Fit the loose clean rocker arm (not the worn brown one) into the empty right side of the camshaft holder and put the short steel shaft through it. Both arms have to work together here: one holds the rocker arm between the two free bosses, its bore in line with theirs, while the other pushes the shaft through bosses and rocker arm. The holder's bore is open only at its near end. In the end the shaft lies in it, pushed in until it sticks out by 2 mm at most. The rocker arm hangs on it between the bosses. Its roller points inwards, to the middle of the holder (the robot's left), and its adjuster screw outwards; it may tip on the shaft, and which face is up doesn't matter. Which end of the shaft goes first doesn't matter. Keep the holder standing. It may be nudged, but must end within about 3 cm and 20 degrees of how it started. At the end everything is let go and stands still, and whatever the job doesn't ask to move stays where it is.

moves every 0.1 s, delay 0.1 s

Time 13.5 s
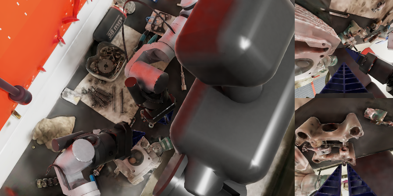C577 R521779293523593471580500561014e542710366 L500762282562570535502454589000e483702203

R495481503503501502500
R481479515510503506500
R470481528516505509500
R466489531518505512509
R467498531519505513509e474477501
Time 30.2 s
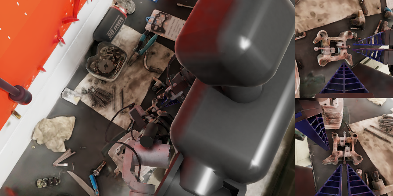C577 R518778310442567453437500577012e578694394 L515774296518584552567451555000e494705197

R511483508 L490482491497502495500
R508486506500500500514e514489505 L492487493498502496500
R506490505500500500514e513492503 L493490496499501498500
R502495503500501500507 L498495497
L499499499
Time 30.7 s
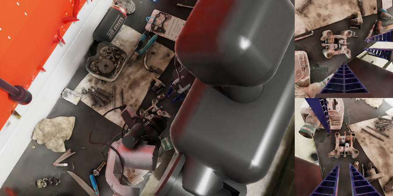C577 R522772313443567453437500577025e583689397 L512768293524584549565448556000e487699196

hold
hold
hold
hold
hold
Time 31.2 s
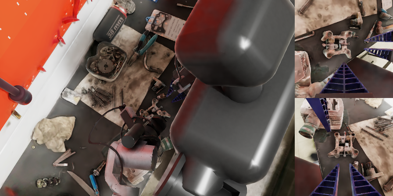C577 R522772313442567453437500577025e584689397 L512768293524584549565448556000e487699196

hold
hold
hold
hold
hold
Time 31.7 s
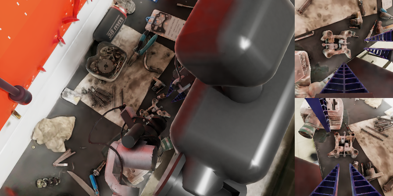C577 R522772313442567453437500577025e584689397 L512768293525584549565448556000e487699196

hold
hold
hold
hold
hold
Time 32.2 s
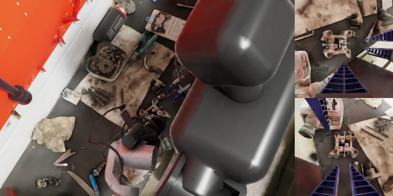C577 R522772313442567453437500577025e584689397 L512768293525584549565448556000e487699196

done
